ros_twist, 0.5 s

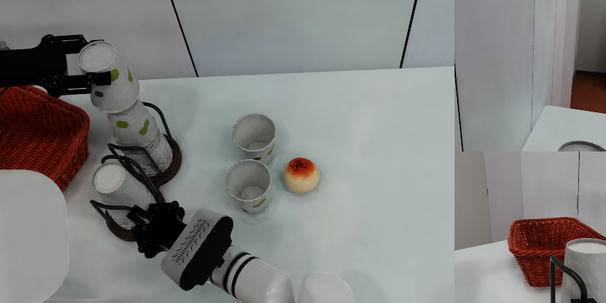R 281 72 96, 49 83 -26, 86 -50 0, 6. L 421 87 293, 31 -89 -34, -95 -33 0, 50. Camera 5 -195 806, 47 16 -87, 7 -99 -15

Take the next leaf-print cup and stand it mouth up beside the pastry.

right_twist: {linear: {x: -0.025, y: -0.068, z: 0.038}, angular: {x: 0.12, y: -0.03, z: -0.01}}
right_gripper: {position: 0.033}
left_twist: {linear: {x: 0.000, y: 0.000, z: -0.001}, angular: {x: -0.43, y: 1.27, z: 0.49}}
left_gripper: {position: 0.006}
